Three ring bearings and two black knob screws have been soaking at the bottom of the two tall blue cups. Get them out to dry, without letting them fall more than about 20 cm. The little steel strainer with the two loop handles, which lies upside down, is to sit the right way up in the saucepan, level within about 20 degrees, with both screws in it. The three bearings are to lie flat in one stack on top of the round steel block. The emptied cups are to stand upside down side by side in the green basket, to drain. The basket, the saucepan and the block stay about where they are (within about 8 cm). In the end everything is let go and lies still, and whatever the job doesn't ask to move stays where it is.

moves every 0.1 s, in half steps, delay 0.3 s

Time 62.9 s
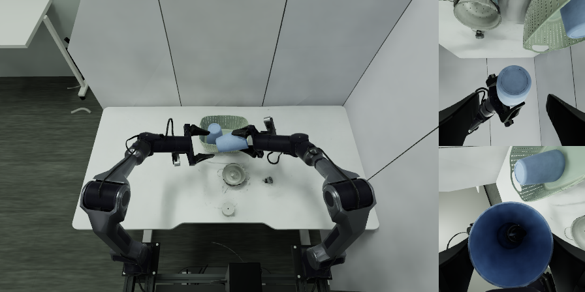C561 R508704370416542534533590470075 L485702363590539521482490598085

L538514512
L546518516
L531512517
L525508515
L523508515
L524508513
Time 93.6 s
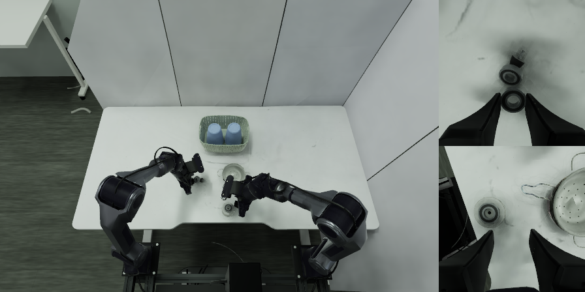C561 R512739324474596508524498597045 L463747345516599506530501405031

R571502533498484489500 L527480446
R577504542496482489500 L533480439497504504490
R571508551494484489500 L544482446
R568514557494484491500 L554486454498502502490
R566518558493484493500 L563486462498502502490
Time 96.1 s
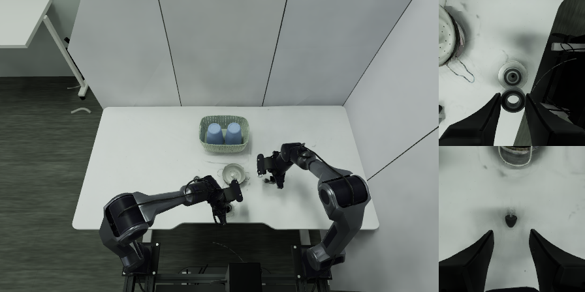C561 R545743347485599500500500600045 L496737316516599503523500403031

hold
hold
hold
hold
R494516501500504500500 L512508502
R488530500500508500500 L520514504
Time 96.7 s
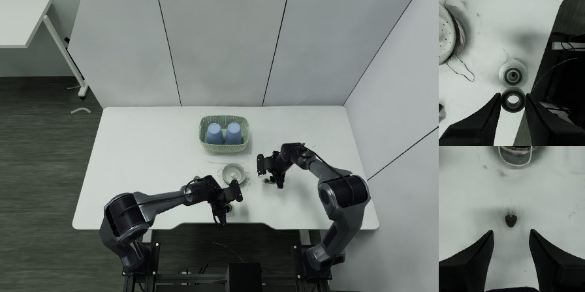C561 R545743347485599500500500600045 L495737316515599503524500403031

R484536501502510500500 L523516507
R487528502502510500500 L517512506
R488524498502506500500 L515510505
R491524496500506500500 L513510505
R491524494 L515510507
R491524494 L515510507
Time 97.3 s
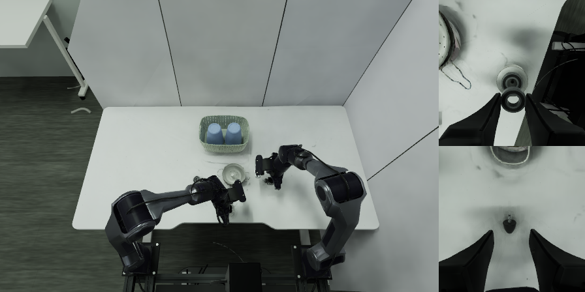C561 R544748348485599500504501600045 L498740316513599502523499403031

R491522494500504500500 L515510507
R491522494 L515510507
R491520494 L513508507
R493514494 L511504506
R495510493 L509500504
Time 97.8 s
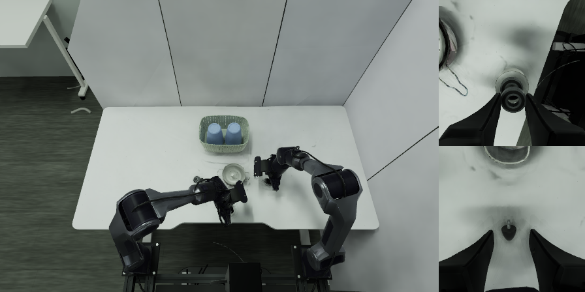C561 R543752348485599500506501600045 L499743316513599502523499403031

R495506493 L509500504
R495506493 L507498504
R495504493 L505498505
R495504493 L504500503
R497504495
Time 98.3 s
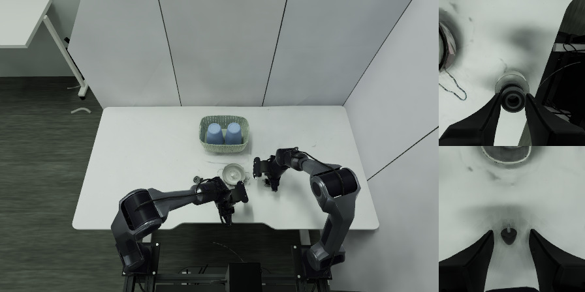C561 R542753348485599500507501600045 L500743317513599502523499403031

hold
hold
hold
hold
R500500500500502500460 L500498500500502500517
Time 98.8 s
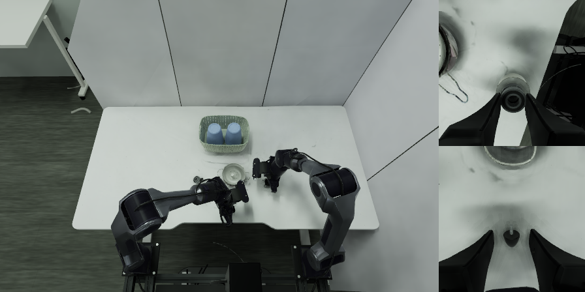C561 R542754347485599500507501600045 L501743317514599503523500403031

R500500500500502500460 L500498500500502500517
R500500500500502500469 L494480507500502498514
R500500500500500500482 L489464514500504498500
R498488500500500500482 L474464538497508493500
R496478499500500500482 L460470555496512491500
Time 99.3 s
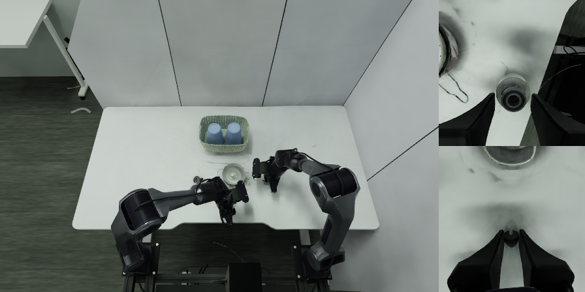C561 R542754347485599500508501600019 L501743317515599503523500403045

R494472499 L455480558494514491500
R481452494 L451488557496516489500
R469436492 L449492557498516487500
R461424490502498498490 L445498558499516485500
R473440494 L458500536498512489500
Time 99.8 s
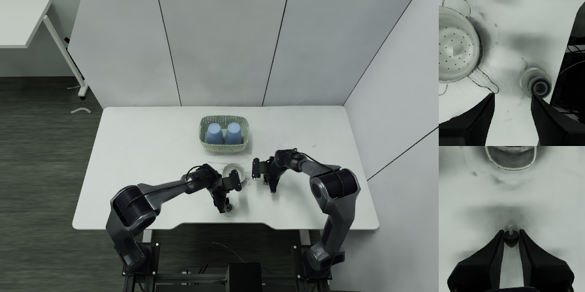C561 R541752346485599500509502600019 L495739327520598502517498402046

R468448497 L453508529498510489500
R459450500503498496490 L445516530498510489500
R447446499503498495490 L433524537498512487500
R461456500503498495490 L449520528500508490500
R454468515503498495490 L450526522500508490500
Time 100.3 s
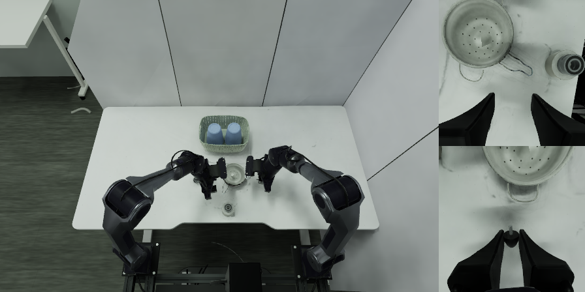C561 R534743344485599499509502600019 L487739337527596500510498400046

R443478529 L447530522502506490500
R429486538501500494490 L437536526502508490500
R450494524 L454528517502504492500
R455506519499500494490 L472534508499504494500
R457514520501500494490 L484538501
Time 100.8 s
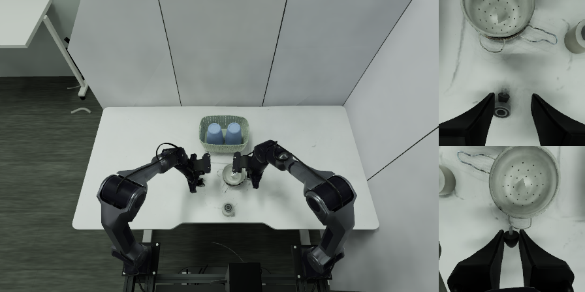C561 R521737346487599501509500600019 L474743346535594500503499400046

R454518523501500494490 L484542497499500496500
R461516519501500494490 L486538497
R479518514 L491524494
R492520511 L495512493
R498518510 L498506489
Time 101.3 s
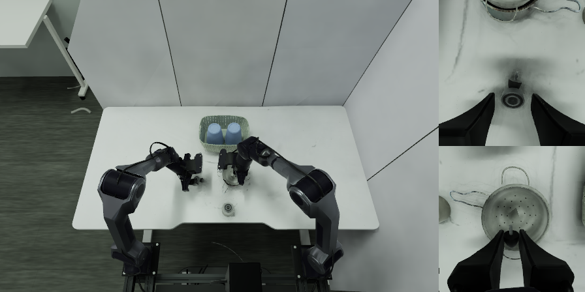C561 R510740350489599500509501600019 L469750349538593501501501400046

R498516510 L498504489
R496514511 L498504489
R496512511 L498504489
R498514510 L498504491
R500514510 L499502494
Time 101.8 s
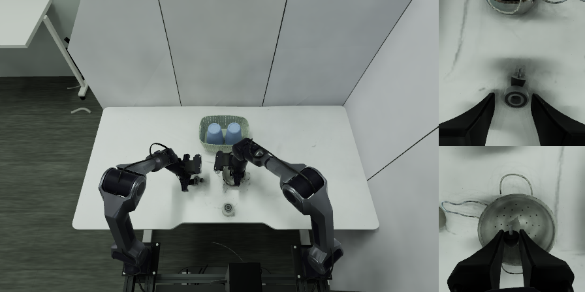C561 R508745350491600498510503599019 L468752350538592503501502400046

R500510508
R503504507
R503502505
R503500505
R503500505
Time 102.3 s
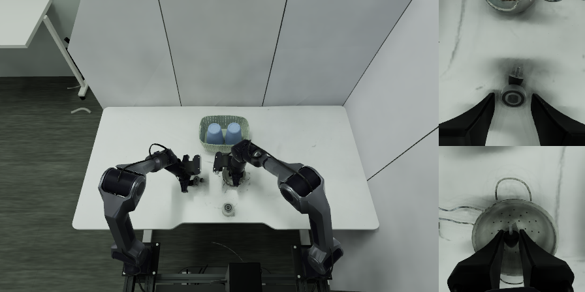C561 R507747351490600499510502599019 L468752349539592502502501400046

R503500505
R503500505
R502500502
hold
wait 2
R500498500500500500528 L502500500500508500500
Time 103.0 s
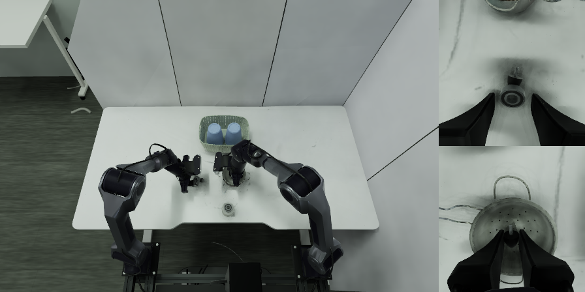C561 R508748351491600500509501600019 L468752349539592502502501400046

R500498500500500500528 L504500501500516500500
R500482500500500500522 L505500503500522500500
R500468500 L504496509502524500500
R500466502 L502496509504518501500
R500460502 L500496508504512501500
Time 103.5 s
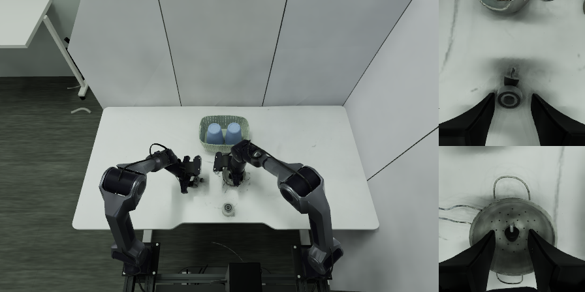C561 R508748351491600500509501600043 L468753348539592498498499400046

R500458502 L498498508504506501500
R500460502 L498498508
R498462502 L500496508
R498464502 L500496508
R500466502 L501498506
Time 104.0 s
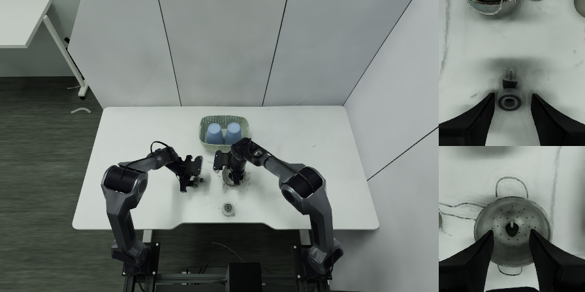C561 R508744351492600500509501600045 L469753348539592495490499401046

R500464502 L499498504
R500468502
R500474502
R500480502
R500482502
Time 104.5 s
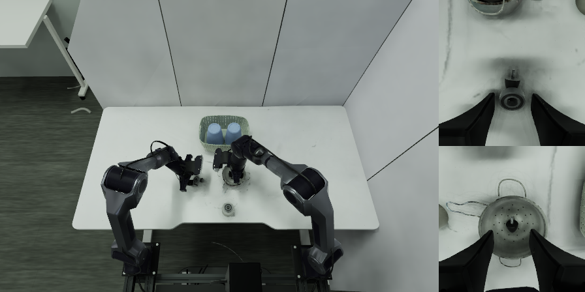C561 R508740351492600500509501600045 L468752349539592496489500401046

R499482504
R499486504
R500492502
hold
hold
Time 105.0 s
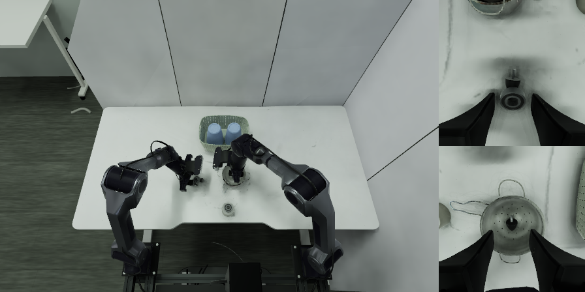C561 R508738351491600500509501600045 L468752349539592496488500401046

hold
hold
R526488501500506500500 L500500500500500500460
R551478502502512500500 L500500500500500500460
R574472499500518500500 L500498500500500500469
R588474498500520500500 L500496500500500500470
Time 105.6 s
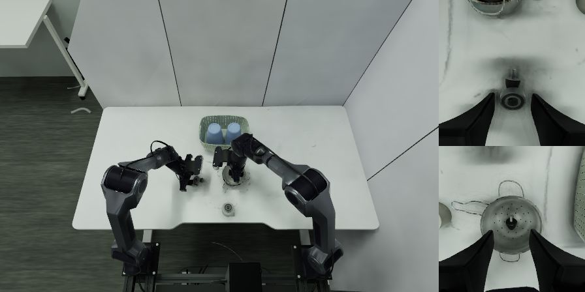C561 R508737352491600500509500600045 L468752349539592496488501401039

R584478497498520500500 L500494500500500500470
R584478491498520500500 L507482497500504502490
R585480485498520500500 L512470492500506502490
R582482480498520500500 L514464491501506504490
R583484476498520500500 L528464481501514506490
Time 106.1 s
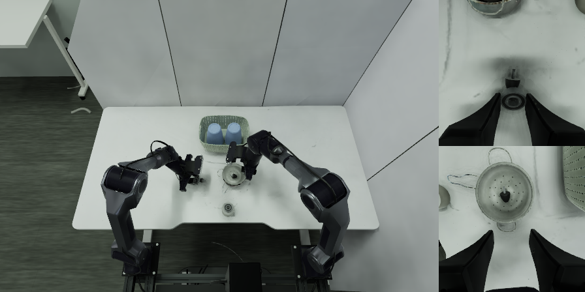C561 R519730352490599503519499598045 L468752349539592496488500401031

R584486470498520500500 L538470473500520510490
R580488469498520500500 L541474470500522510490
R577490465498520500500 L547474461503526515490
R575492462498520500500 L552474456504530519490
R551498472498514500500 L557472452508534522490
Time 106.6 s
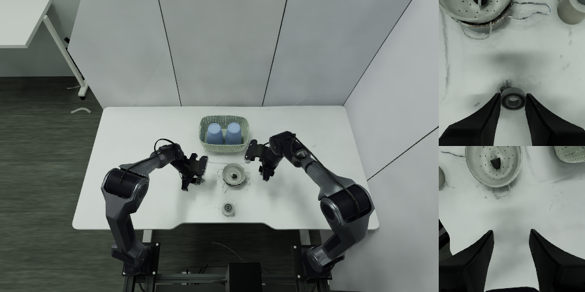C561 R537724348490599505534498594045 L472747346534594492477500403031

R528504483498508500500 L557470450510534522490
R510508492 L553468452514534523490
R506510493 L552466454518532524490
R505510495 L548466455519530524490
R505508495 L541470457520528522490
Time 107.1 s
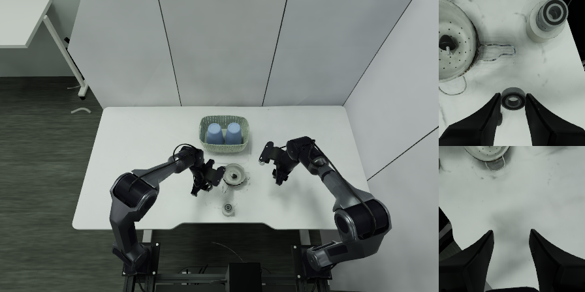C561 R547721344491599507542498591045 L483743337518598489455498411031

R505506497 L526478471515518515490
R502504498 L522482474516514513490
L519484475516512513490
L519486475514512511490
L517486479512510511490
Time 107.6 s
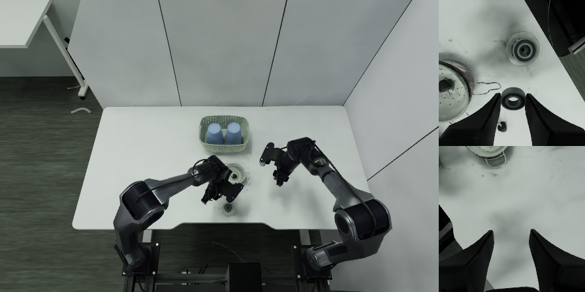C561 R548722343491599506543498590045 L492738328501600498437499423031

L511490486509506506490
L510492490507506504490
L510494490507506504490
L513492486509506506490
L513492484511506506490
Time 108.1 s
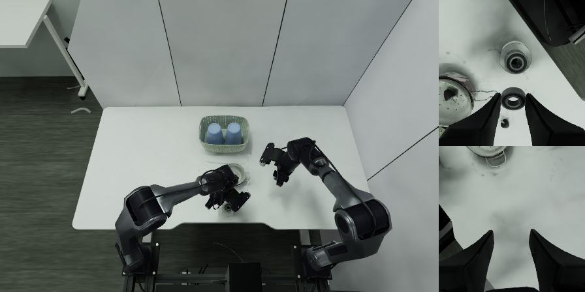C561 R548722343491599506543499590045 L494736324493600506431499428031

L511492486509504506490
L508496491505502503490
L505498497
hold
hold
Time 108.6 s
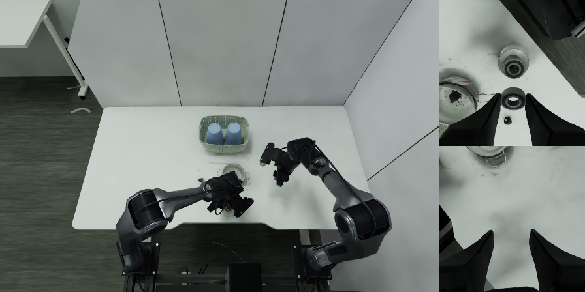C561 R548722343491599506543499590045 L496735322490599511427500431031

L502502498
L503502496
hold
hold
hold
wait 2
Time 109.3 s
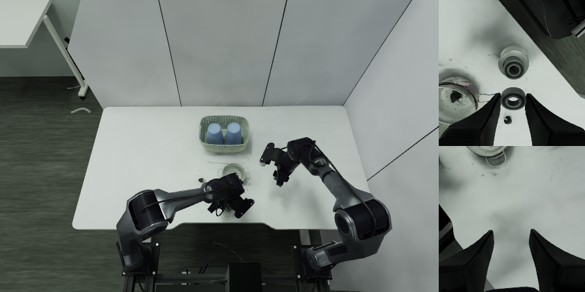C561 R548722343491599506543499590045 L497735322489599512427501431031

L507508493
L515514487
L518518483
L517514487
L514512493
L511512494
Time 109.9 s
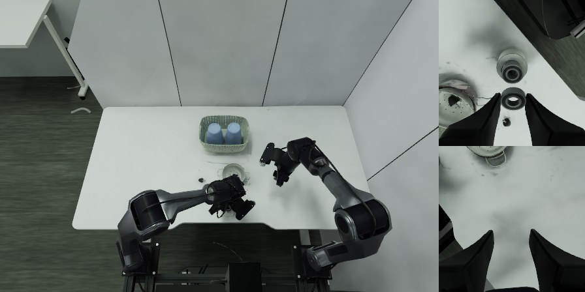C561 R548722343491599506543499590045 L497736320488599512427499431031

L511514496
L511516494
L509518494
L507514493
L503510496
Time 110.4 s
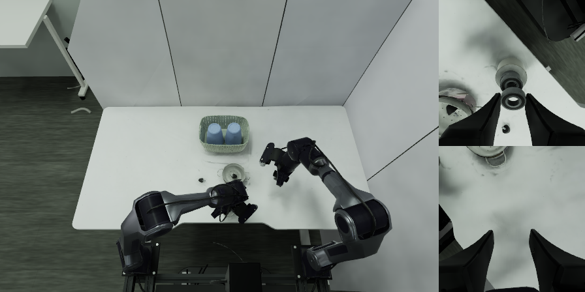C561 R548722343491599506543499590045 L499739318488599512427500431031

L500506498
L500506500
L500504500
L500504500
hold
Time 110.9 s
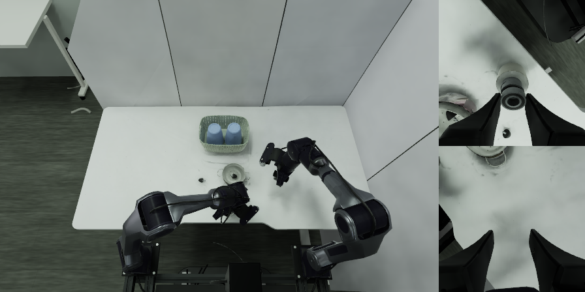C561 R548722343491599506543499590045 L500741317489599512427500431031

hold
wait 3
L500500500500500500516
L498500500500500500516
L497484504500498500514
L494468507498496498500
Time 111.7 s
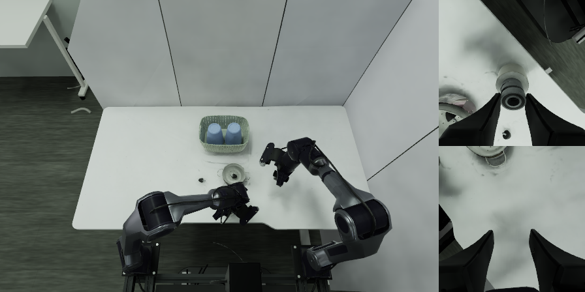C561 R548722343491599506543499590045 L500741317489599512427500431032

L486462528495488493500
L478458549492478488500
L468470565489470483500
L463482572488466479500
L473488552491476482500
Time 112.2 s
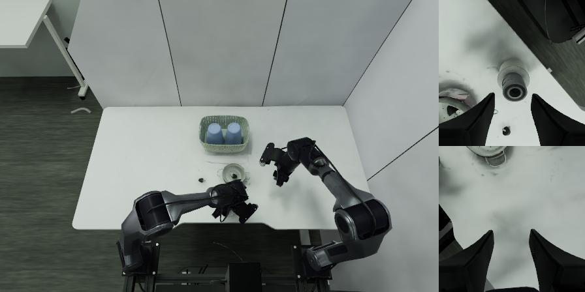C561 R548722343491599506543499590045 L499739320490599511430501429046

L471494549493476482500
L465498552493472482500
L471498543493476484500
L462502545493474484500
L456508544493472484500
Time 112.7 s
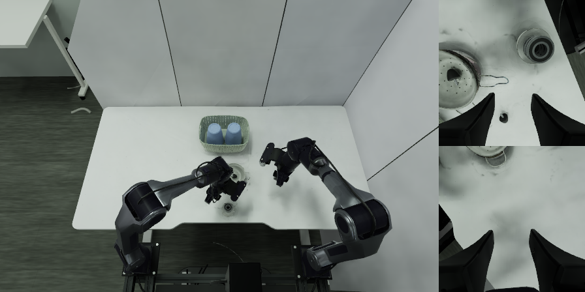C561 R548722343491599506543499590045 L491737332498600504446502416046

L460508537493476484500
L458508536495474487500
L461508531497476487500
L466508528496478489500
L470506525496482489500
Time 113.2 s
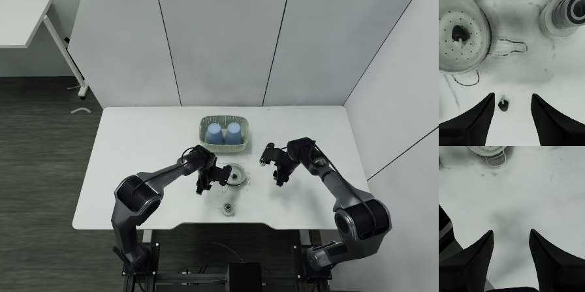C561 R548722343491599506543499590045 L482740341505600499464501407046

L482500517498488491500
L485500513499490494500
L486502509499492494500
L486502509499492494500
L488502510499492494500
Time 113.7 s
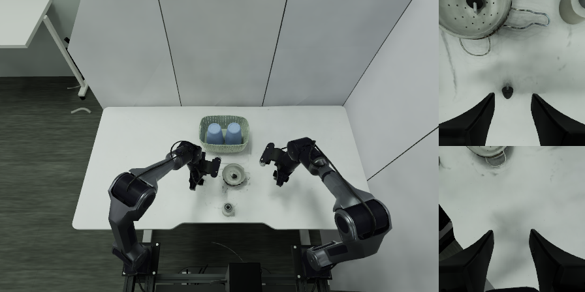C561 R548722343491599506543499590045 L475742346511599498477500403046

L488500510499492494500
L490500510499492494500
L488500510499490494500
L493498507499494496500
L497498504
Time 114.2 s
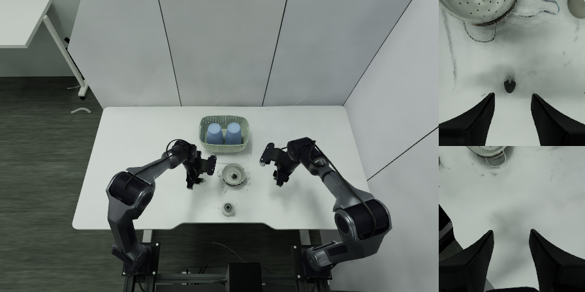C561 R548722343491599506543499590045 L472743348513599498482500402046

L502496502
L502496500
L502496500
L504498501
L502498502
hold
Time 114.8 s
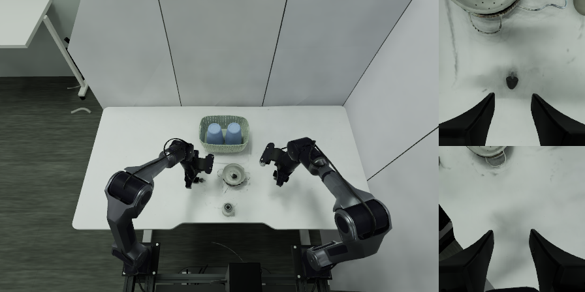C561 R548722343491599506543499590045 L470743349514599498485500401046

hold
hold
hold
hold
L510514500500502500500
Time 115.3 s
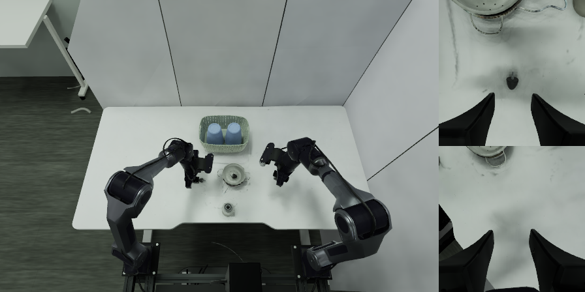C561 R548722343491599506543499590045 L470743349515599498485500401046

L514528501500506500500
L516536499500508500500
L515526499502506498500
L513522498
L509522496500504500500
L508526491
L506526491
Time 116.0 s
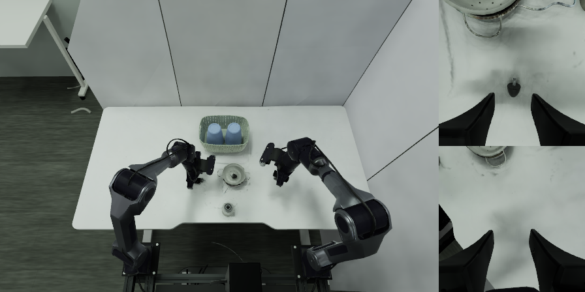C561 R548722343491599506543499590045 L472747349515599498483500401046

L506524491
L506524493500504500500
L506522491
L504516491
L502512490
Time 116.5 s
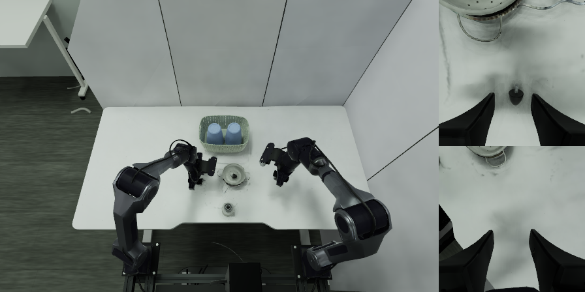C561 R548722343491599506543499590045 L473751350515599498482501402046

L502508492
L502508492
L500506492
L500506492
L502506492
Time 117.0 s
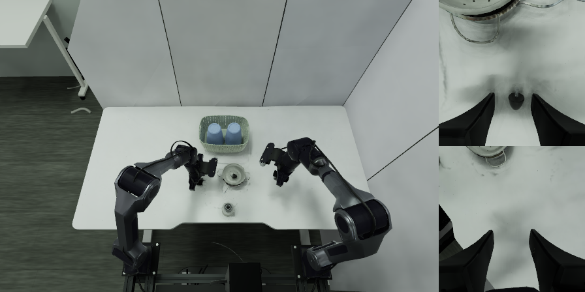C561 R548722343491599506543499590045 L474753349516599498481501402046

L501504496
hold
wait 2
L498500500500500500460
L498500500500500500460
L500500500500500500469
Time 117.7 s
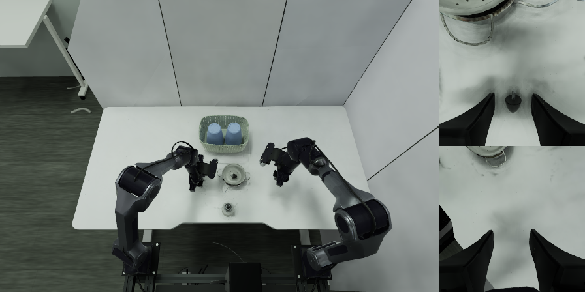C561 R548722343491599506543499590045 L474753349515599497480500402046

L500500500500500500483
L500498500500500500483
L500498500500500500483
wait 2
L504486499
L507472497
L531442486496504497490
L554414474495508497490
L578404467493510494490
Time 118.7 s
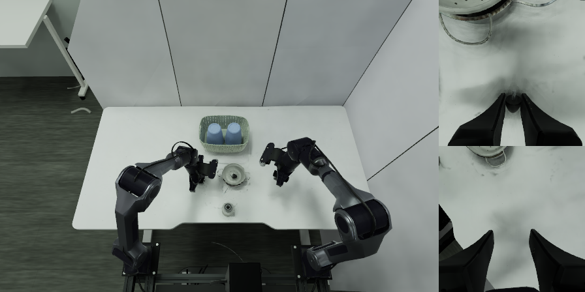C561 R548722343491599506543499590045 L474754348515599497480500402019

L591408464491510494490
L591434486493508493490
L586454508498506491490
L579474524500504492490
L572496529499502494490
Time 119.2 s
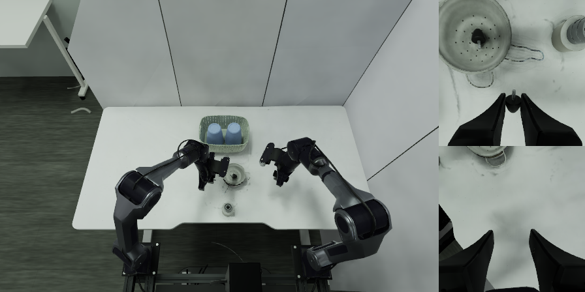C561 R548722343491599506543499590045 L487739344518598493473498404019

L566506528499502496490
L556512524499502496490
L543510517
L527514508
L516518503
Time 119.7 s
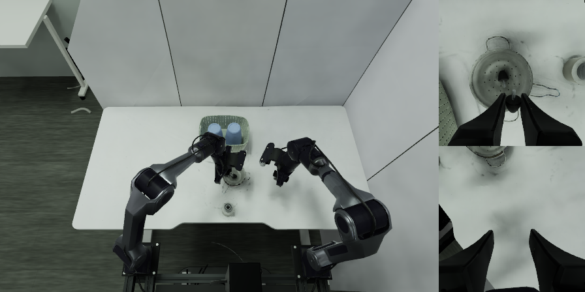C561 R548722343491599506543499590045 L503737350523597493469501405019

L510520500498498498490
L510516502
L509514504
L507516504
L506518501
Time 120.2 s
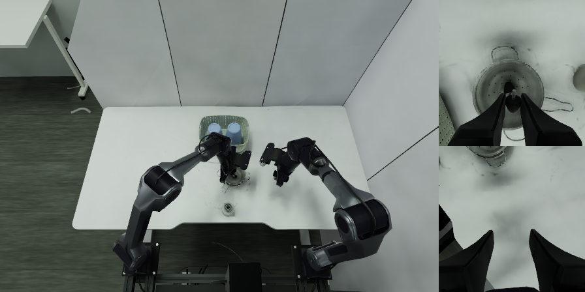C561 R548722343491599506543499590045 L507741351523597492469499405019

L504518501
L504512499
L504506499
L504502499
hold
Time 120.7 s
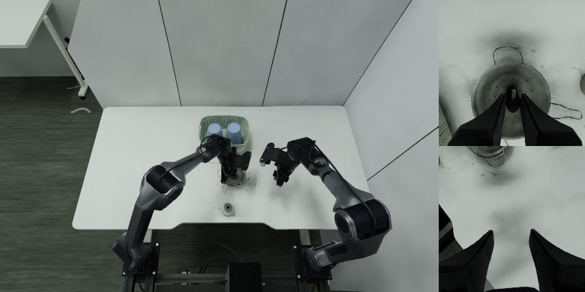C561 R548722343491599506543499590045 L508744351524597492470500405019

hold
hold
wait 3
L500500500502502500529
L500498500502502500529
L500482500500500500522
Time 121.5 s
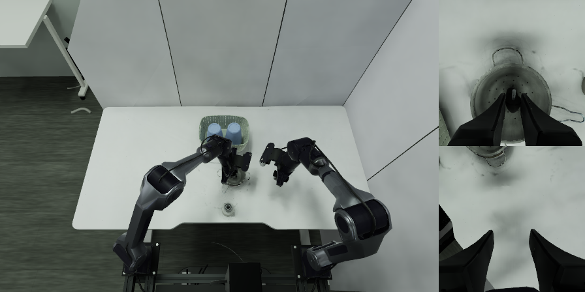C561 R548722343491599506543499590045 L508745351524597492470500405019

L498466502
L493434496502500498500
L487402491
L474384478507498497500
L460384465507498495500
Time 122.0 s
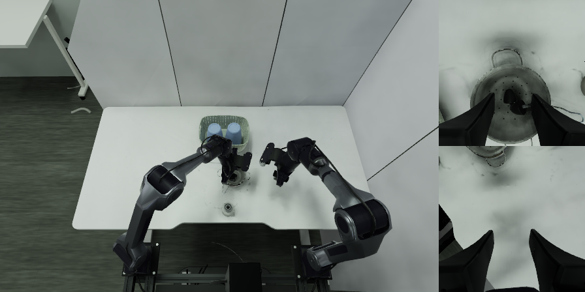C561 R548722343491599506543499590045 L508744351524597492469500405046

L453404460507498495500
L452424457507498497500
L467456473
L478476487
L486490497
